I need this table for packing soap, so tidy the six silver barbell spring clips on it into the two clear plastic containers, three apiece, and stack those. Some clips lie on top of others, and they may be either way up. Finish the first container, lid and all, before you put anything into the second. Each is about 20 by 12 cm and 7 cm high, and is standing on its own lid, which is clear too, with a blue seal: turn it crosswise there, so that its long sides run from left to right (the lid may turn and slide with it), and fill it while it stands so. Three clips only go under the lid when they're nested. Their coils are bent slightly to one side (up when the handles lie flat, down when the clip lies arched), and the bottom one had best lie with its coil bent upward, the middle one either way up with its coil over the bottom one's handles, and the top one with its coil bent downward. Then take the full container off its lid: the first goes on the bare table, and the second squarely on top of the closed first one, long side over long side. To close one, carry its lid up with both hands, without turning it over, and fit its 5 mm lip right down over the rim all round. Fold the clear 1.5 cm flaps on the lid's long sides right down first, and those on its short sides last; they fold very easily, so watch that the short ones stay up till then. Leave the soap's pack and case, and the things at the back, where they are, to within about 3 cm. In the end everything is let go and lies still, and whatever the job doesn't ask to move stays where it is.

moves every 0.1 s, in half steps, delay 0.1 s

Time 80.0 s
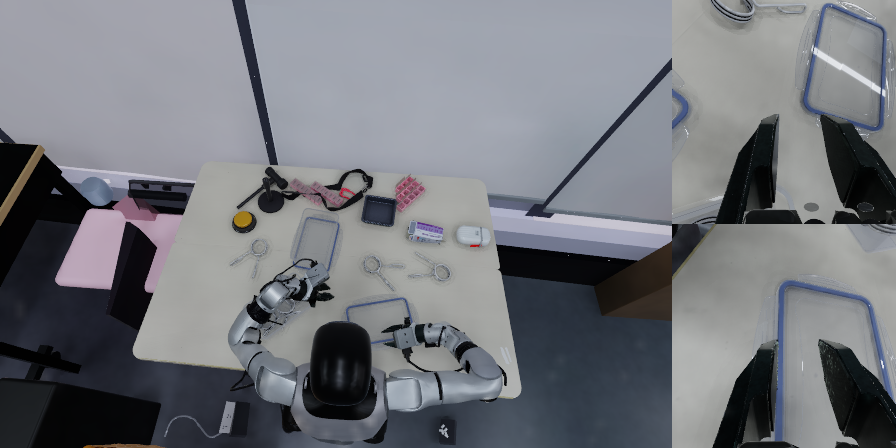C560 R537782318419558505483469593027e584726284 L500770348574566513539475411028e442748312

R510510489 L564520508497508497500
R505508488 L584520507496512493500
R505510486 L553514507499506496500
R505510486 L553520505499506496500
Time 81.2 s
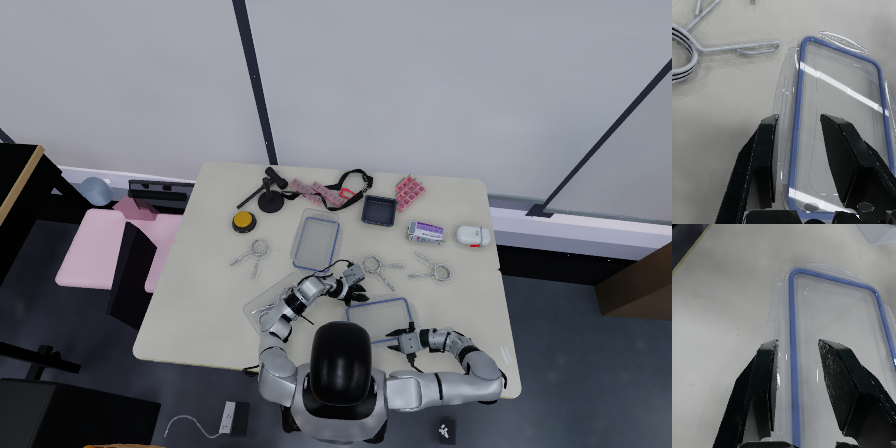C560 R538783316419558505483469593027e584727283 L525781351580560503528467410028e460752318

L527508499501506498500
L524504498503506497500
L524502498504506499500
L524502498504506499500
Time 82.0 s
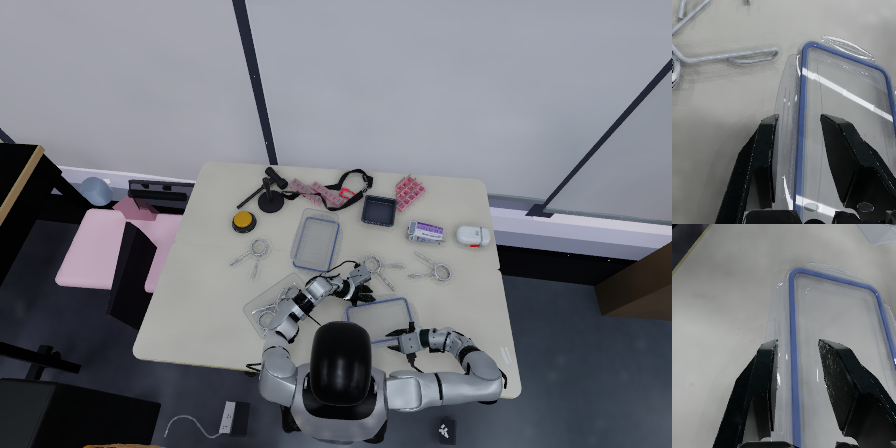C560 R538783316419559505483469593027e584726283 L530784351581559501526465410028e464752319

L512492497504506499500
L511492495504506499500
L511492495504506501500
L507494496
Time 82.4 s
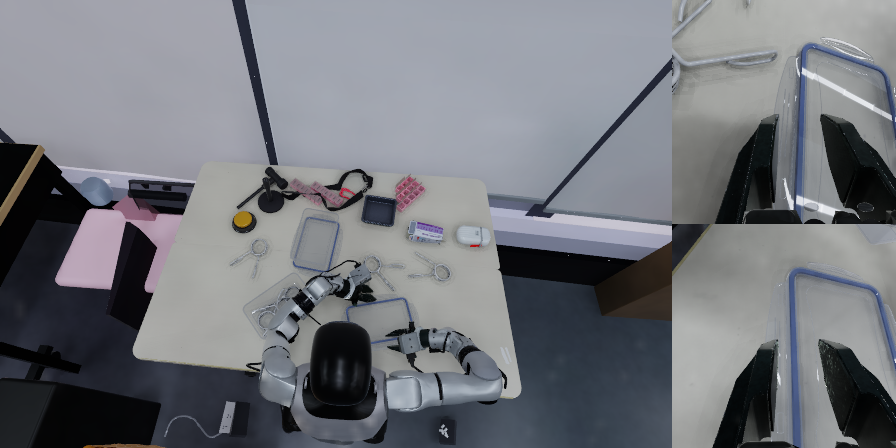C560 R538783316419559505483469593027e584726283 L530784351581558501525466410028e464752319

L505498497
hold
hold
hold
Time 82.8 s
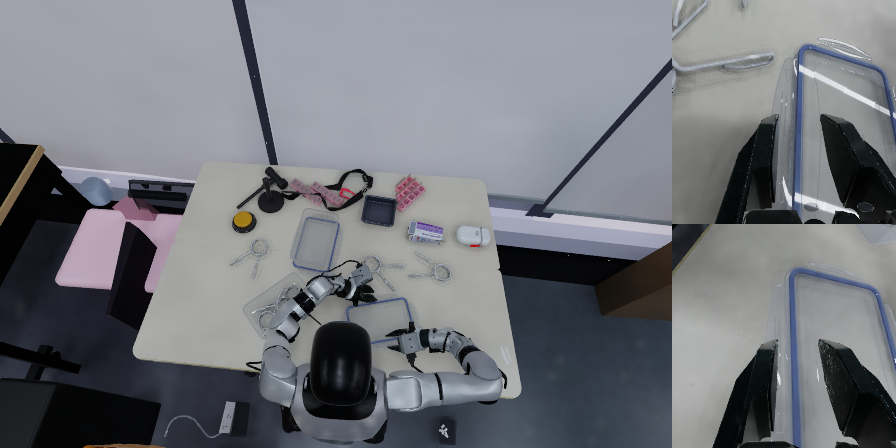C560 R538783316419559505483469593027e584727283 L531783351581559500524467409028e465752319

hold
R502514500 L500512502
R501524498 L500524502
R501528498 L500528502
R500524500 L498528499
R500520500 L498524499
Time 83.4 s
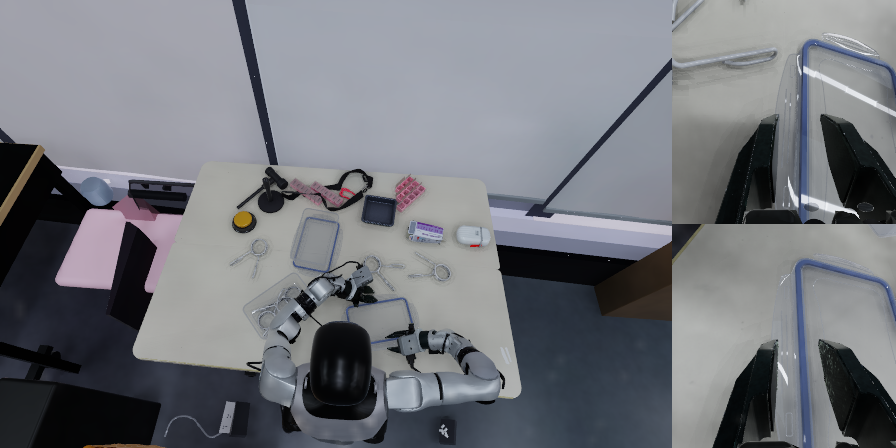C560 R538787316419559505483469594027e584729284 L531787351581559500524468408028e465753319

R500518500 L500522498
R500516498 L500520498
R500516498 L500520498
R500516498 L498522499
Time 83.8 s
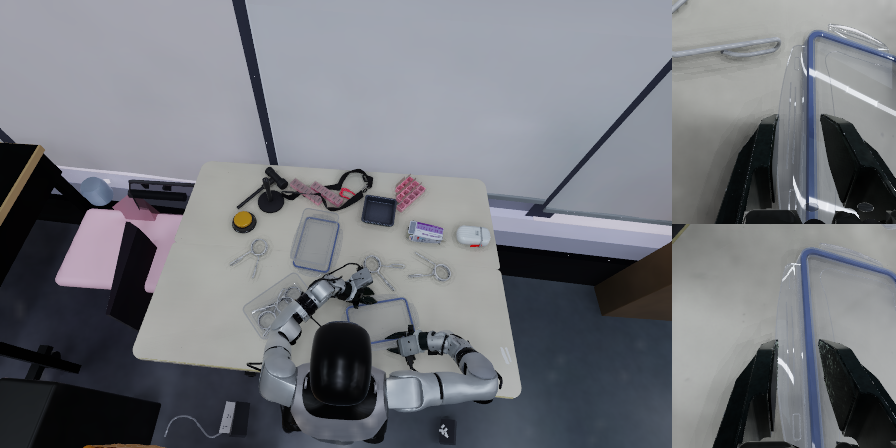C560 R538790316419559505483469594027e584732284 L531789351581559500524468408028e466753318

R500512500 L498516499
R498506500 L498512499
R500504500 L498506499
R500504500500500498473 L500506498498502499472
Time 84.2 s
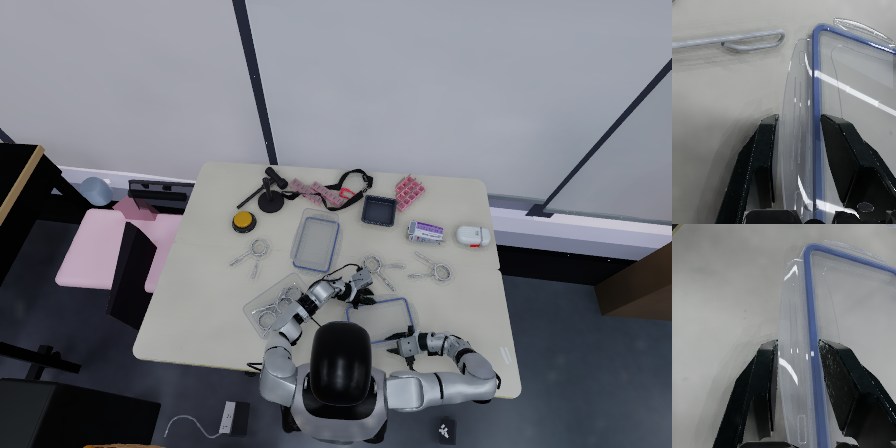C560 R538791316419558505483469593027e584733284 L531791351581559501524468408028e466754318

R500504500500500500473 L499504496498502499472
R498504500500500500485 L498504499498500500485
R498502500500502500486 L498504499498500500486
R498502500500502500486 L500504498498500500486
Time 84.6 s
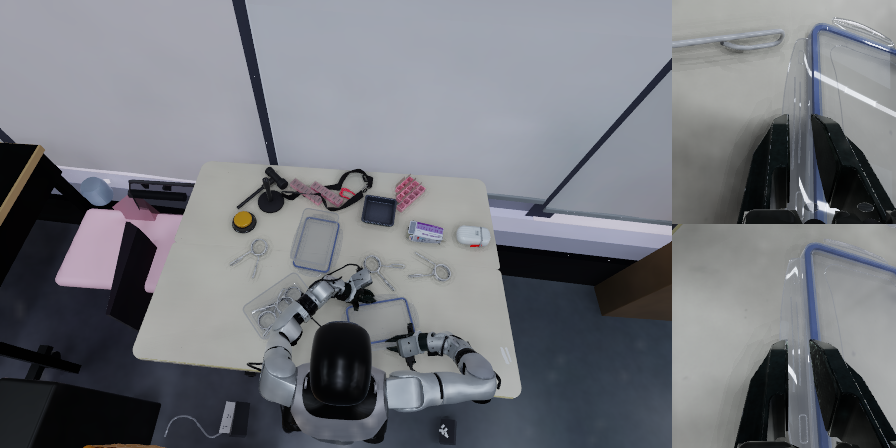C560 R538791315419558505483469593015e584733284 L531791351581558500523467408015e467754318

R498502500500502500486 L500504498498500500486
L498504499
L498504499
hold
L498504499
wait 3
R500482500 L500482500
R500462500 L500462500
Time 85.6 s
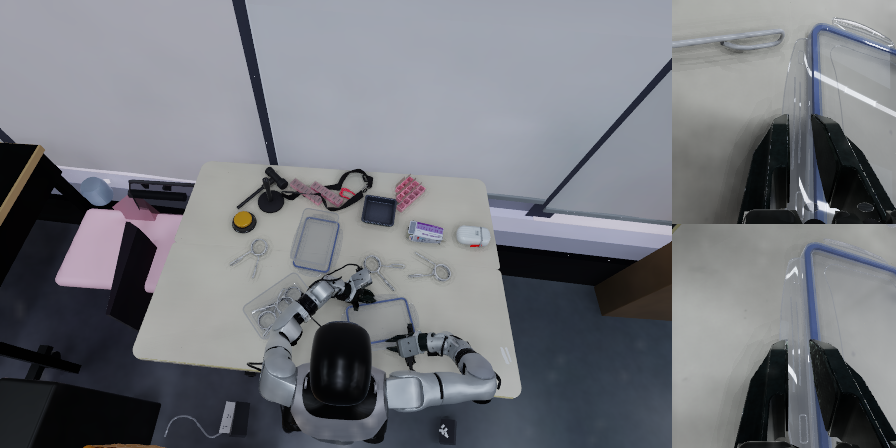C560 R538791315419559505483469593015e584732284 L531791351581558500523467408015e466753318

R496440501 L498436500
R490428509500500502490 L494418508502498493490
R485420512 L486410510504496493490
R480416511502498501490 L482406509503496495490
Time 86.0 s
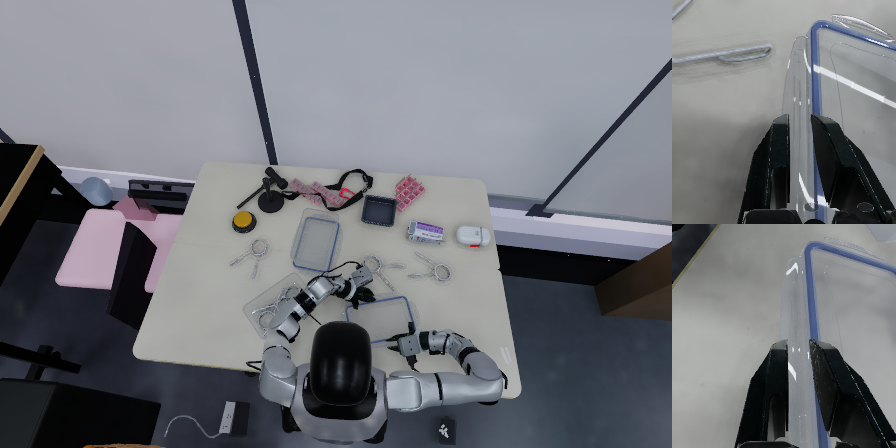C560 R538782315420560503481470594015e584725283 L530784350580560498524465409015e464751319

R468420512503496503490 L465410509503494495490
R456430515503492503490 L451418508503490495490
R444452514501488504490 L432442509503486495490
R438470516500488502490 L426458511505486495490
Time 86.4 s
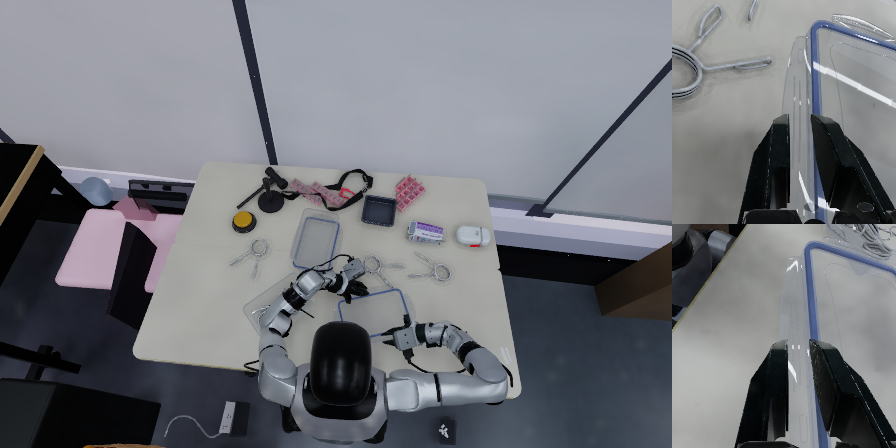C560 R531770316419559499476469592015e584719283 L521771351580560503529465411015e457748320

R454484514500492502490 L449472509505490495490
R454488514502492501490 L449474511507490494490
R448490515502490501490 L440476509506488492490
R452488514503492503490 L445478510507490494490
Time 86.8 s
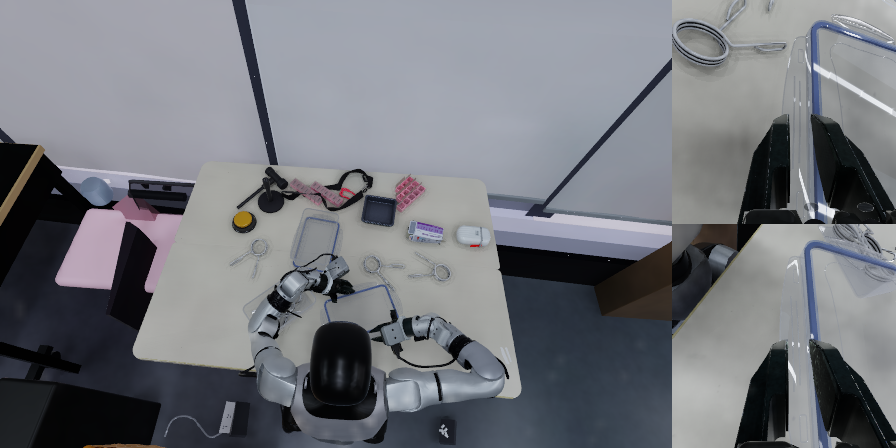C560 R523769317420559493471471591015e584722286 L511770352579560507535465413015e450748317

R454490516502492501490 L447474511506490492490
R449492517504490499490 L441474511506488492490
R454490516504490501490 L447476511507490494490
R456494513504492499490 L449474511509490494490
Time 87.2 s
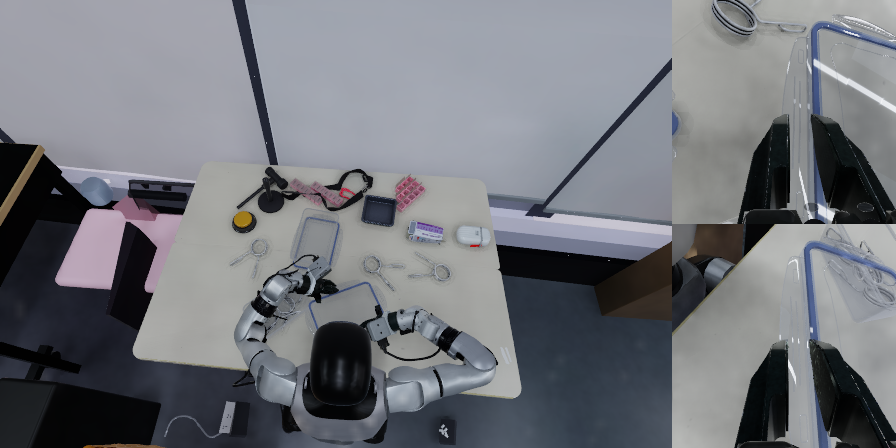C560 R514768319420558488465470589015e582728293 L500771352578561513542465416015e442748312

R448494515504490499490 L441476511509490494490
R454492514504490501490e477534539 L449478509507490494490
R454494516504490501490e471532538 L447476511509492494490
R447492518505488503490 L439476513509490494490
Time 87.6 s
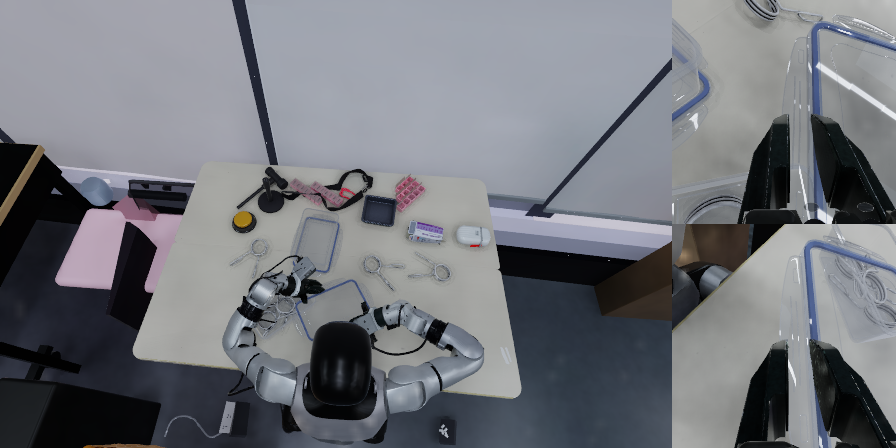C560 R506769320421559483460472587015e578733300 L490770353577561518547465419015e436746308

R453488518505490503490 L447476511509490494490
R454492516504490501490 L447476511509490494490
R447492518504490501490 L439478511509490494490
R453492516505492503490 L445478512509492496490
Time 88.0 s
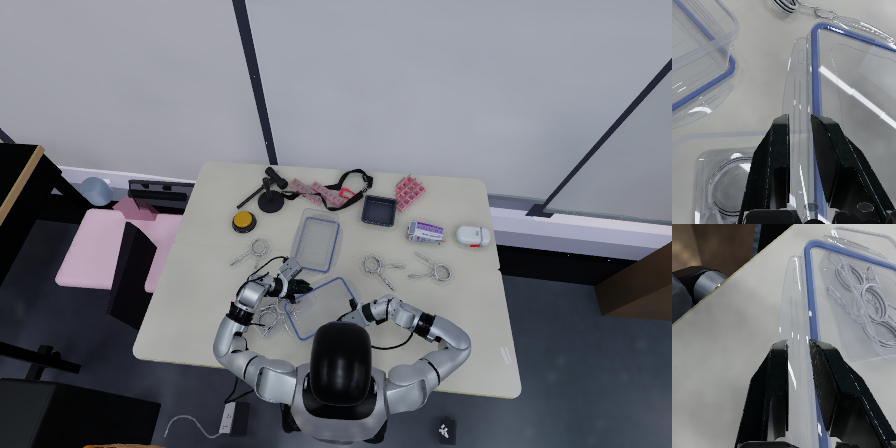C560 R498769322422559477454472584015e572738307 L479770353576561523552464422015e432744303

R451492519505492503490 L446478514509492496490
R443492519507490502490 L436480514509490496490
R451490519507490504490 L443482512510490498490
R449490519507490504490 L441482513509490496490
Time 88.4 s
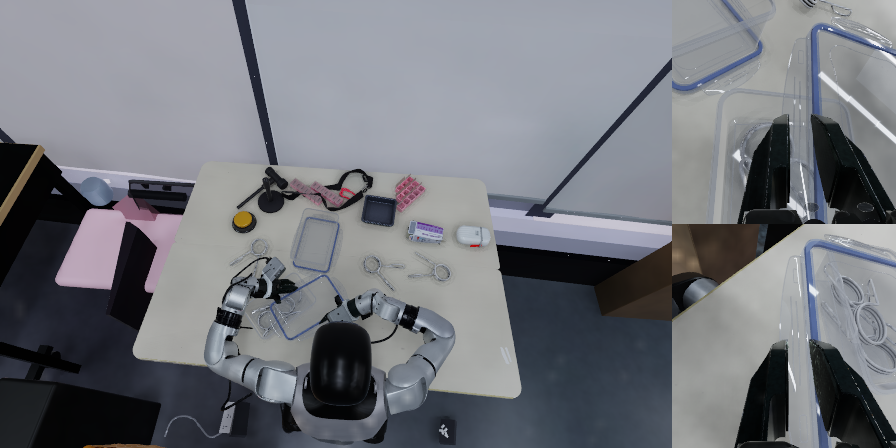C560 R489770323424559472449473581015e564740313 L469770354575560528556464425015e428741298

R445488520505488505490 L437482512510490498490
R449486519505490505490 L441482511508490498490
R454488516505492505490 L449482511510492498490
R458488515507494504490 L455484509508494498490
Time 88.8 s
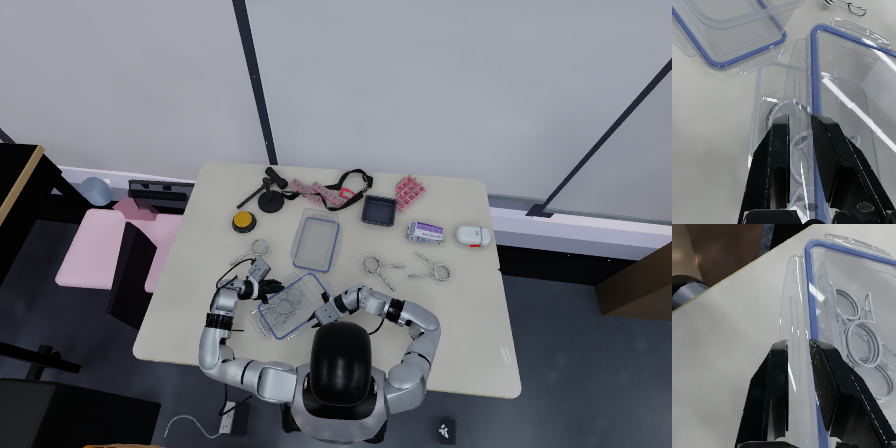C560 R481770325426559468444473578015e556741318 L459771354574559532560464429015e426740296

R456488515507494504490 L453486510508494500490
R462486514508494506490 L459486510508496500490
R474486513506496507490 L471488507506498500490
R478486510506498507490 L477488508506498500490
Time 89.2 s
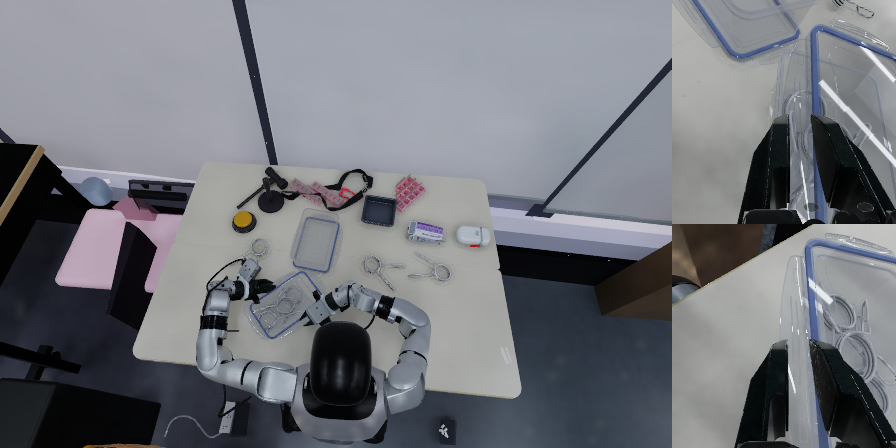C560 R475771326427560466442473577015e550742320 L453771355573559535562464431015e426739295

R480486509505498505490 L479490507506500500490
R476488510505498505490 L477490508506500500490
R475488508505498505490 L477492508507500502490
R477490508506498507490 L479492507507500502490
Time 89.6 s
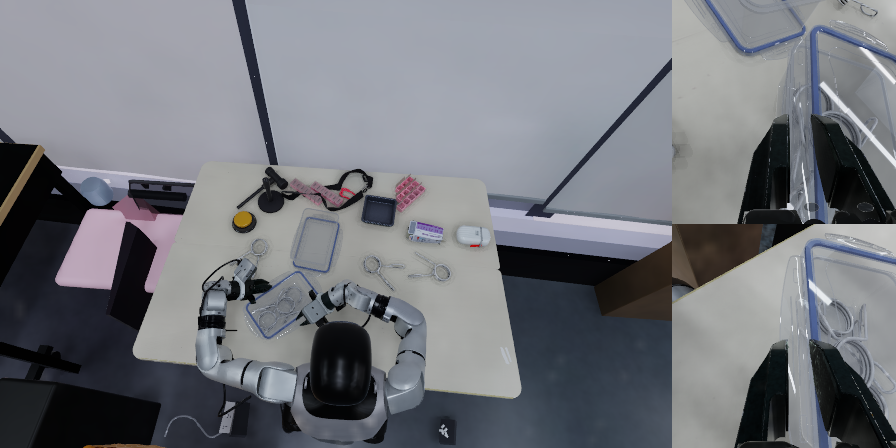C560 R473772326427559465441473576015e547742320 L450772355573558535563464431015e426739295

R477490508506498507490 L479492507506498500490
R482488509508498506490 L483490506506498500490
R487484507505498505490 L489488507506500500490
R492482508505500505490 L493488506506500500490
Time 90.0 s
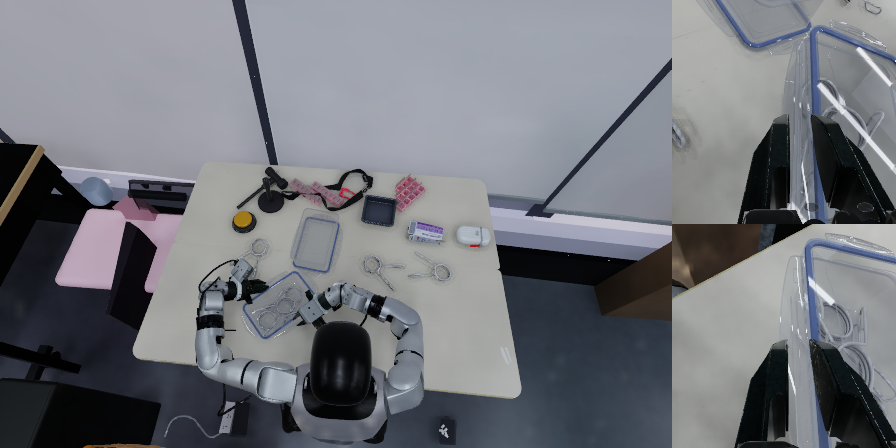C560 R471773327427559465441472576015e545743320 L448772355573559536563464431015e426739295

R491482506505500505490 L493488506506500500490
R491482506505498505490 L495488505506500500490
R491482506505498505490 L495488505506500500490
R493484506503498505490 L495490505
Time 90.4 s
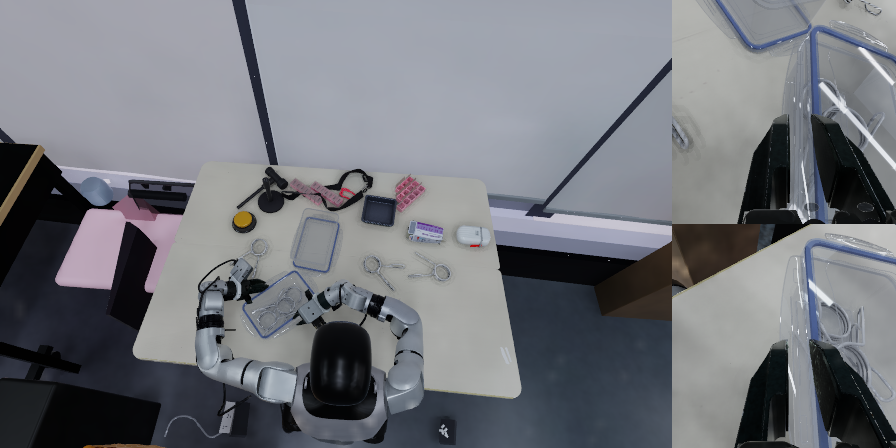C560 R470773327427559466441472576015e545742321 L447772356573558537563465431015e426739296

R495488503 L497492503
R496490501 L498494500
R498496500 L500496500
hold
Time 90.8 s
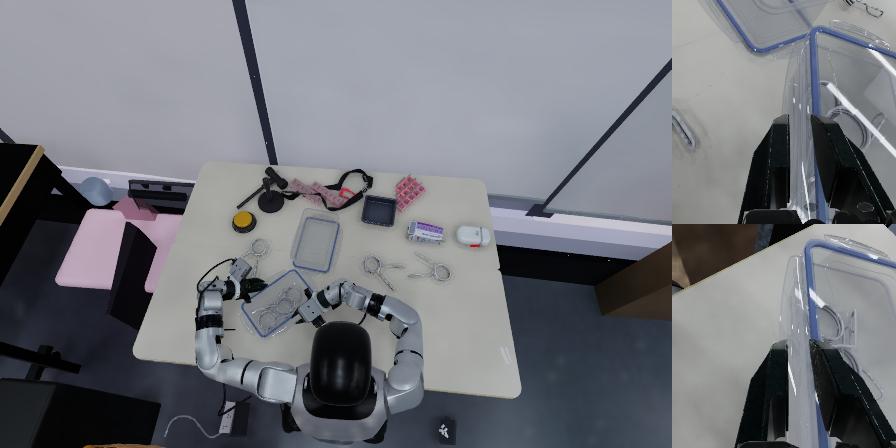C560 R470771328427559466441470575015e544742321 L446771356572558538563466431015e426739295

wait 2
R499504496501502498490 L503506497501502498490
R499510494502504493490 L503512497502504493490
R499510496502504493490 L503512497500502494490
R500512498 L504512499
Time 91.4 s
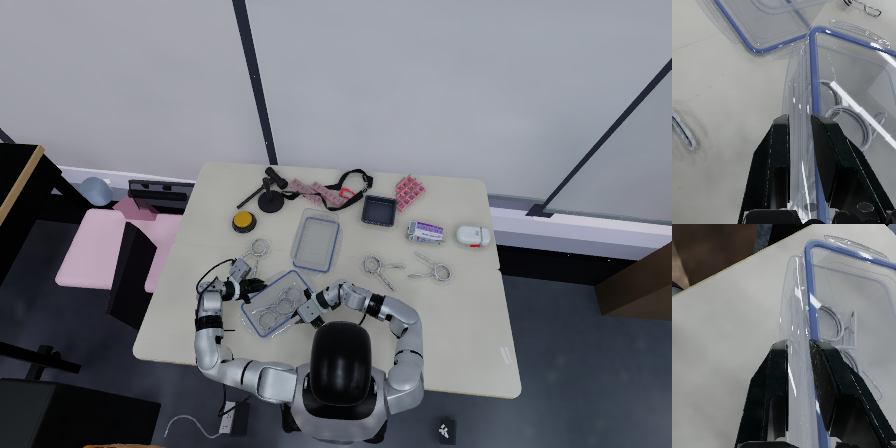C560 R469771327427560467441470575015e544742321 L446772356574556538562466429015e426739295

R500512500 L502512500
R500516500 L502518500
R500520500 L502522500
R500522500 L502524500
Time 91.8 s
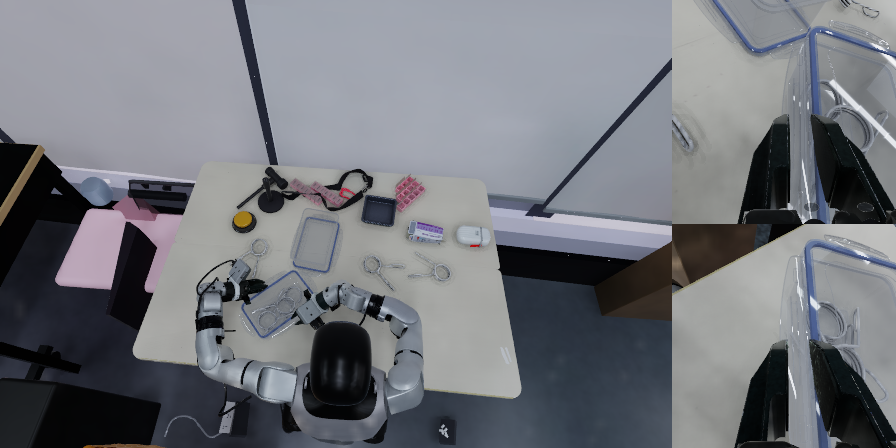C560 R469773327427560467441470575015e544742321 L447773356574555538561466429015e426740295

R502524500 L502524500
R502518500 L502518500
R500512500 L502512500
R500508500 L502508500
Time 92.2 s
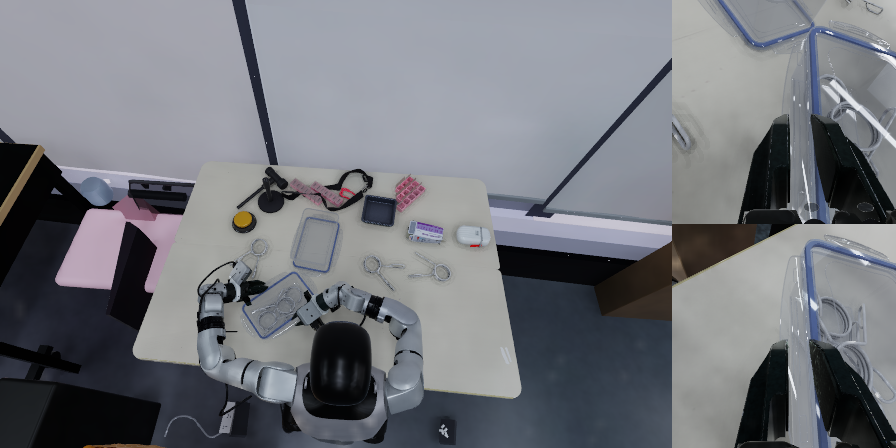C560 R469775327427560468442470575015e544743320 L446775356574555538561466429015e427741296

R502508500 L503508497
R502508500 L503508497
R502508500 L503508497
R501506498 L503508497
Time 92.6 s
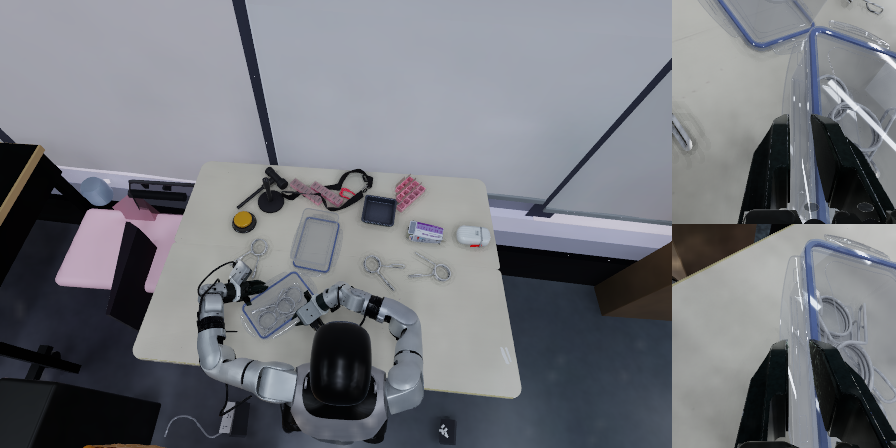C560 R469775327427561468441470575015e544743320 L447775356574555538561466429015e427741296

R500504500 L501506498
L501506498
L501506498
L501504498
L501504498
L501504498
L501504498
L501504498
L501504498
L501504498
L501504498
R500502498500500498514 L501504498500502500514
R502502500500500498509 L501504498500502500509
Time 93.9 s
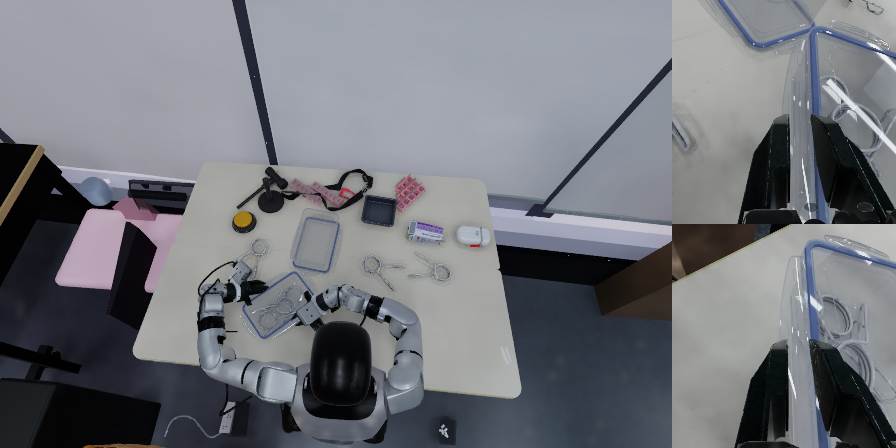C560 R469775327427561468442470575015e544743320 L447775356574555538562466429015e427741296

R501502498500500498507 L501504498500502500507
R503502495 L494500501
R503502495 L494498501
R503500497 L494498501
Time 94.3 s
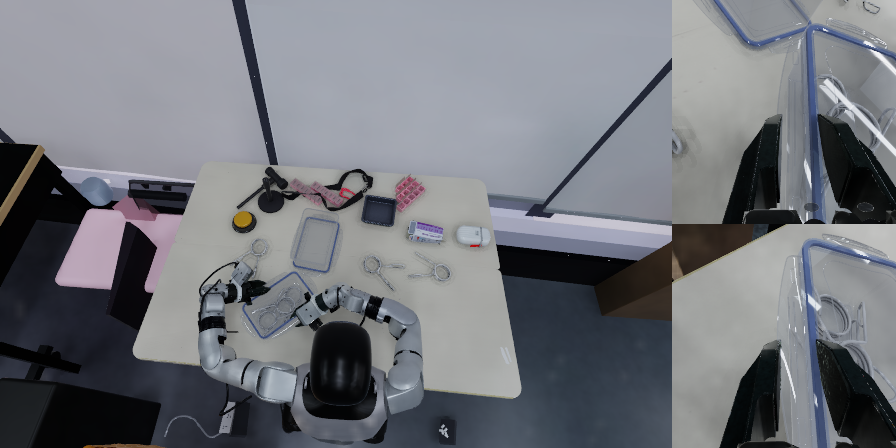C560 R469776327427561468442470576023e544743320 L448776355576554536560464428024e427742296

R502490500 L494488501
R502478500 L495478503
R500472502 L497470505
R498468499501500504500 L498464509
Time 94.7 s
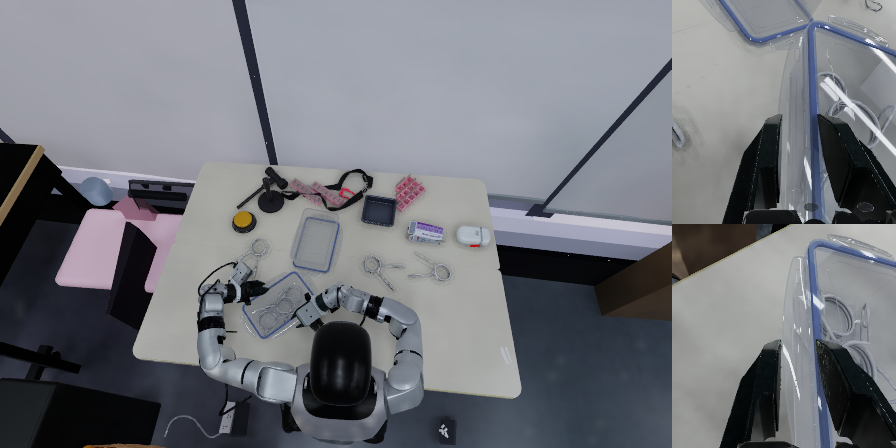C560 R470774327428562468441471575023e544743321 L446775355574557536561464430024e427741296

R498478492504500507500 L497470513
R499486488506502507500 L496478517
R498490486506502509500 L492488518
R498496486508502506500 L492496517
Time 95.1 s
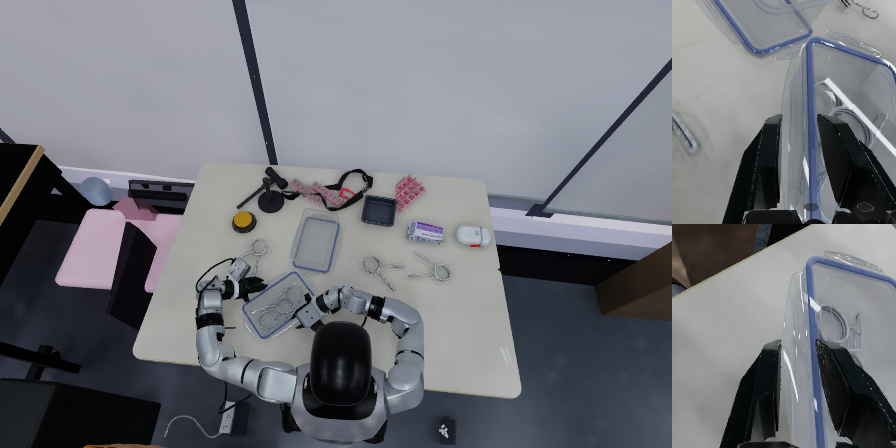C560 R470772325427561468441468574023e546742321 L446772357575556537561465429024e427739297

R499508490505502505500 L495508512
R500518494 L496516509
R501524498 L500520506
R500522500 L500516506
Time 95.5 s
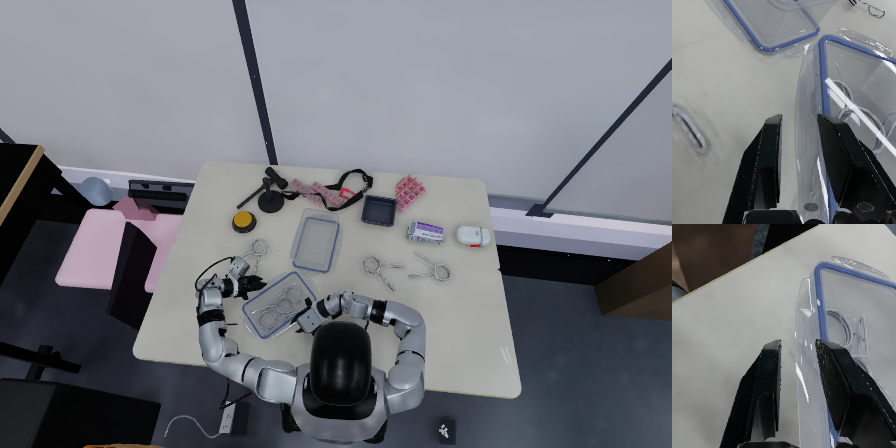C560 R470774322425560470442465574023e547744319 L445775358574556537561464430024e429740300

R500516502 L501508506
R497514505 L503506503
R495514505 L506506500e498494499
R496514507 L506504500e496492499
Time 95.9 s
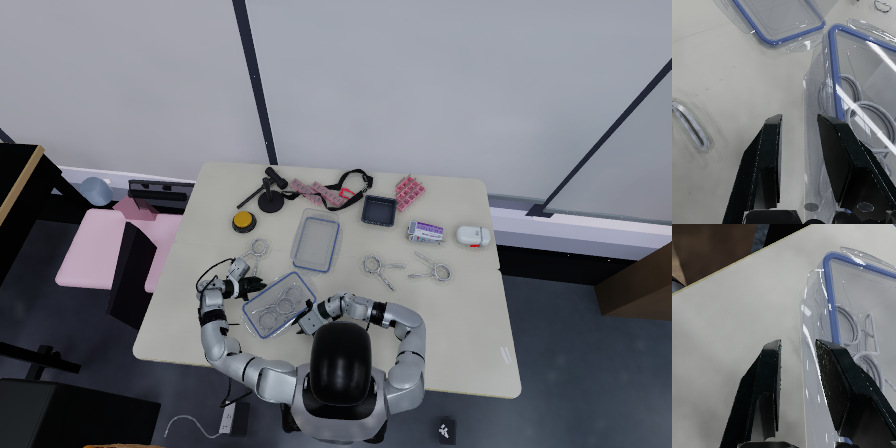C560 R470776323425560470442465574023e547745319 L444778359574556537562465429024e429741301

R494510510 L509502496
R493508512 L513498495
R493506512 L511494495
R495502514 L514492497
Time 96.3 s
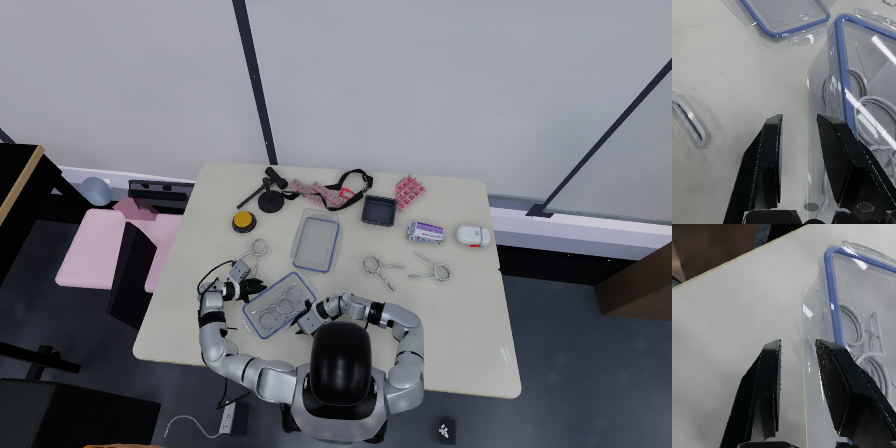C560 R469778323426559469441466573023e546746319 L444779358573557538563466430023e428741300

R495500514505504503500 L512492497500502494500
R497498513505506503500 L512492497500504494500
R497498513504506501500 L512492497500504494500
R495498512502506501500 L512492497500504494500
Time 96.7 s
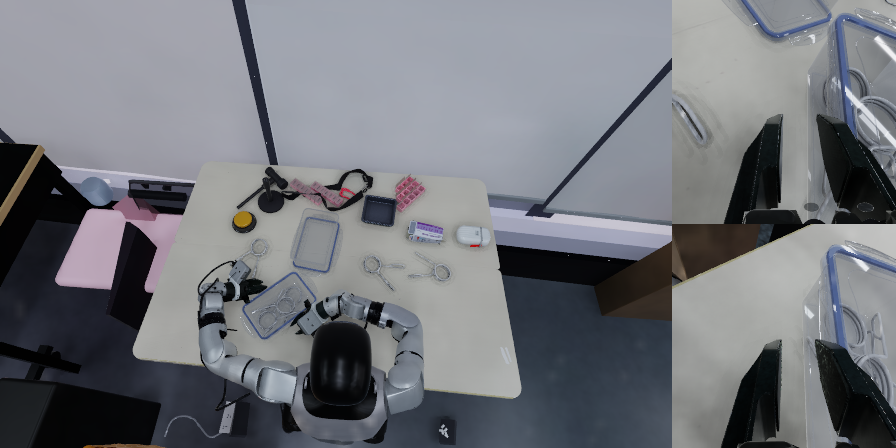C560 R469778323426560468441465573022e545746319 L444779358572557539564467430023e428741299

R497498511 L512492497500504494500
R497498511 L512494497499504494500
R497498511 L510496498
R497498511 L508496498
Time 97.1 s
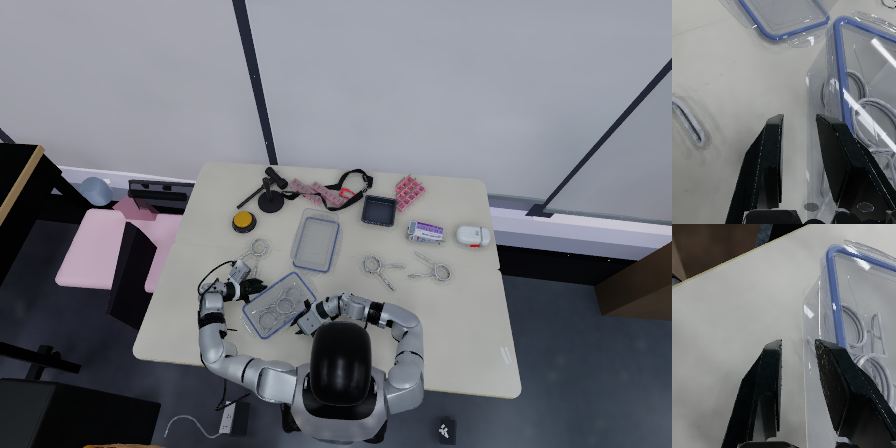C560 R469778323426560468441465573022e545746319 L445779358573557539563466430022e428741299

R497498511 L507498496
R498498509 L507500496
R498498509 L507500496
R496498509 L507500496
R496498509 L507500496
R499498511 L507500496
R498498509 L507500496
R499498511 L507500496
R496498509 L507500496
R499500504 L504500499
R502500500 L500500500
